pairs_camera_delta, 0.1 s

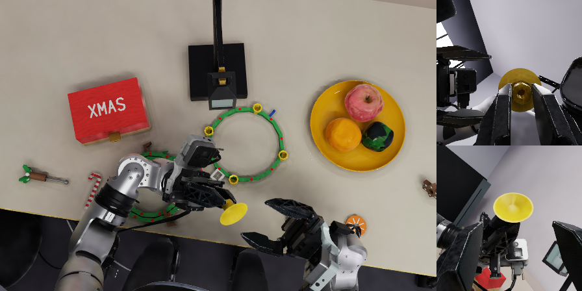R 60 108 591, -85 -34 -41, 50 -77 -40, 61. L 10 80 591, 65 14 -75, -74 -13 -66, 17. Camera 828, 0 -24 -97

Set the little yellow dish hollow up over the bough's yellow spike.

R: position x=-16 y=-5 z=-7 rotation rx=-0.5 ry=+0.7 rz=-0.4 grip=+1 | L: position x=+0 y=+0 z=+0 grip=-17
